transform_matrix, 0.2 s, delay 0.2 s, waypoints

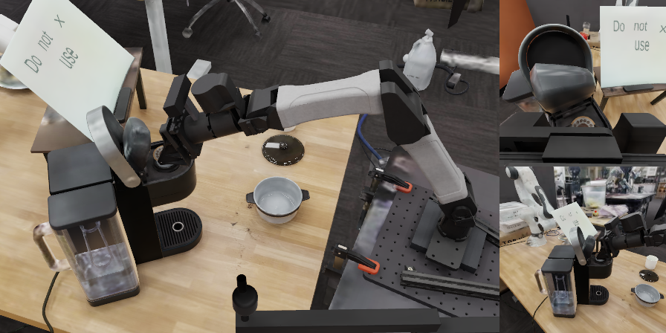R 585 232 290, 84 33 -43, 37 -93 0, 38. Camera 79 785 1050, 33 -59 -74, -87 -48 0
matrix: 0.398 0.368 0.840 0.585 0.160 -0.930 0.331 0.232 0.903 0.003 -0.429 0.290; gripper: 0.038

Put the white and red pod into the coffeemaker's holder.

matrix: 0.398 0.370 0.839 0.585 0.160 -0.929 0.333 0.232 0.903 0.001 -0.429 0.290; gripper: 0.050
